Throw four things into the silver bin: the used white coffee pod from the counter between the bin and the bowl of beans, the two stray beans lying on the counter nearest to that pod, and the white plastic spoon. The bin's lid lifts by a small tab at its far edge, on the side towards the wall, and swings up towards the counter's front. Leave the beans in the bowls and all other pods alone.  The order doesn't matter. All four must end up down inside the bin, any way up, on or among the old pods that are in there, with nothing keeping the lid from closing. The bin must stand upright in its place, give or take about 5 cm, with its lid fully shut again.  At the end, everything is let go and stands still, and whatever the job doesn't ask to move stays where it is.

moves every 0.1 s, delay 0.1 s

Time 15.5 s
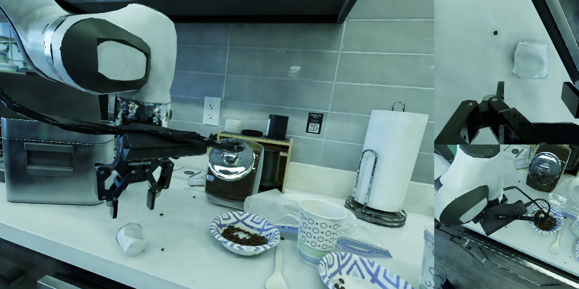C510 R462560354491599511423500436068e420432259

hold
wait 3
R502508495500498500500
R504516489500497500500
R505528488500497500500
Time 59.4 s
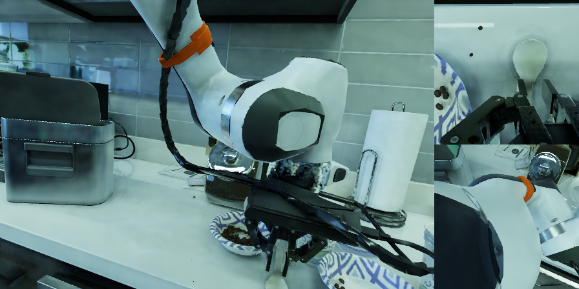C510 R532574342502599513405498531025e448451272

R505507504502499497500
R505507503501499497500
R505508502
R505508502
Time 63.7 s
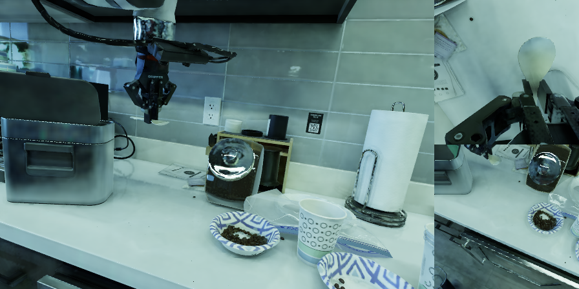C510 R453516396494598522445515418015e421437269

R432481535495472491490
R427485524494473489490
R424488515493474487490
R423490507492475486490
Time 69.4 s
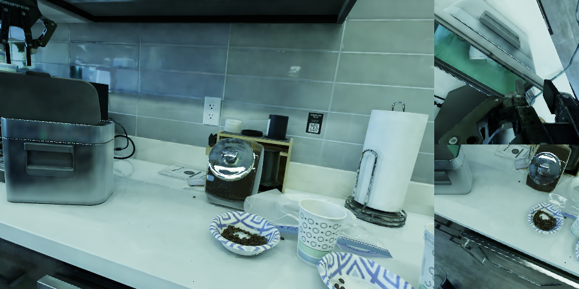C510 R392493376484596523427504432028e402427241

R498500499
hold
hold
hold
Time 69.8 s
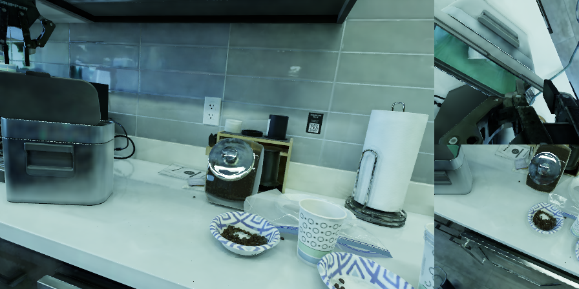C510 R391493376484596524427504432028e402427240

hold
hold
R501500501500499500540
R500500500500499500540
R498511504500499500540
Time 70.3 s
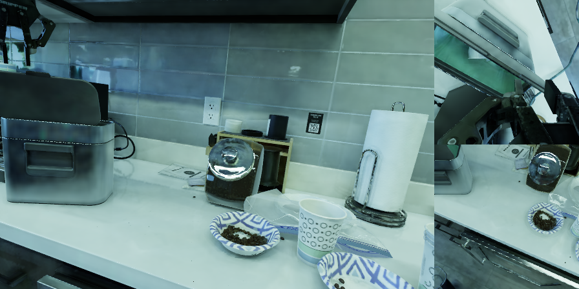C510 R391493376484596524427504432040e402427240

R496522507500499500540
R494531515500499501537
R492535523500499501528
R492525534500499502519
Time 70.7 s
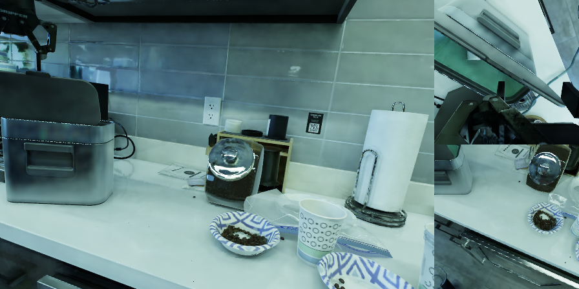C510 R390500379484596524427505432080e402427244

R492514543499498503510
R492505550498496507500
R492500556497494510500
R491505557495493515500
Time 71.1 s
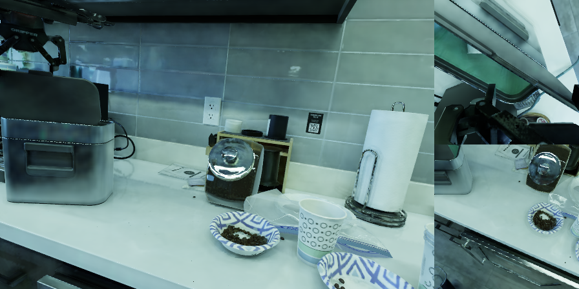C510 R388502388479595525428502431086e405429253

R491510556492492520500
R492519553492494522500
R493525551493495523500
R493532544495496518500
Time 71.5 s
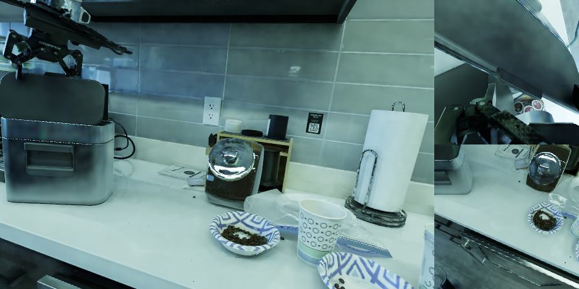C510 R387506401460590519432485428086e411435268

R492536537496496514500
R494528529497497508500
R496519523497497505500
R504497514498499501500
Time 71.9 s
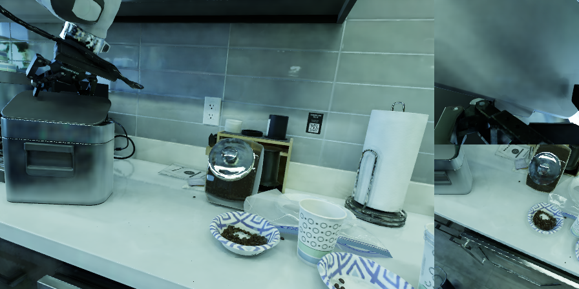C510 R387516410450585517435476428086e415442279

R512479506499501499500
R524461492501505495500
R534450480501509491500
R538448470500512488500
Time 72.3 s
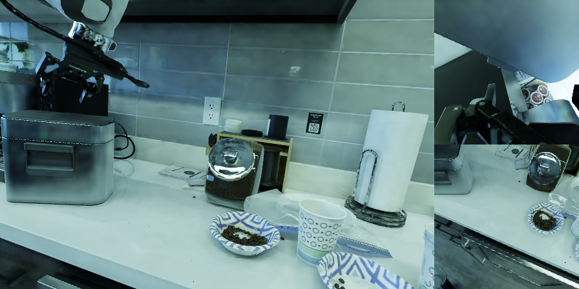C510 R392508413452585522432480430086e416441278

R539450463500513487500
R534460462499513488500
R530469464498512489500
R524480471498510491500
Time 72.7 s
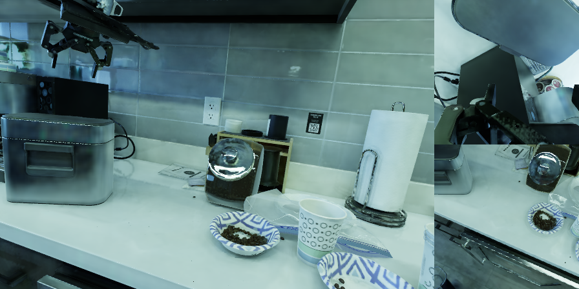C510 R403491406463588531423490438086e413435267

R519488477497508492500
R512497484497505494500
R508502489497504496500
R505505492497503497500
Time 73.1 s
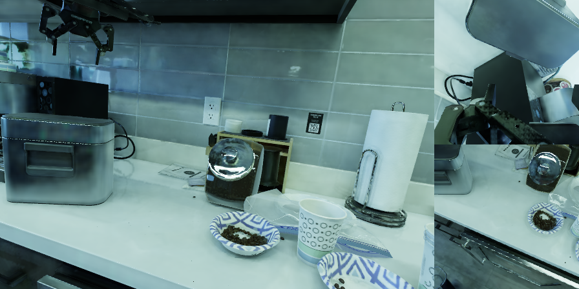C510 R406487401469589533419493441086e411432261

R505506494497503497500
R505505495497502497500
R504504496497502497500
R503503496498502498500
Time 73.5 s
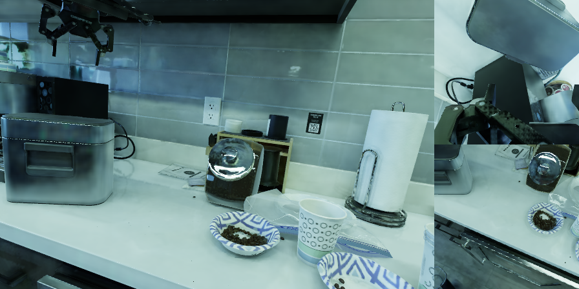C510 R407488401471590532419494442086e411432261

R500501497
R499501497
R498500498
hold
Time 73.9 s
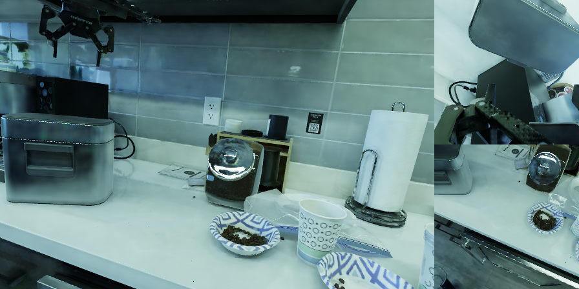C510 R407488400472591531418494444086e411431260

hold
hold
hold
hold
